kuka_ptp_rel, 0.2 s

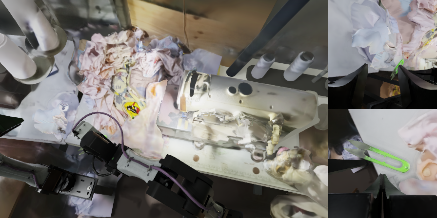R joints 73 115 68 5 6 5, 155 198 34, 31 68 -67, 91 -41 0, 0. L joints 82 107 73 -84 60 65, 162 487 130, 83 -35 -43, 12 -65 75, 50. Camera 7 -95 867, 39 9 -91, 21 -98 0

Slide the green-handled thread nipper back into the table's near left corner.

R: PTP_REL {A1 0.10, A2 1.30, A3 0.05, A4 1.19, A5 0.08, A6 0.07}
R: GRIP(0.0)
L: GRIP(50.5)
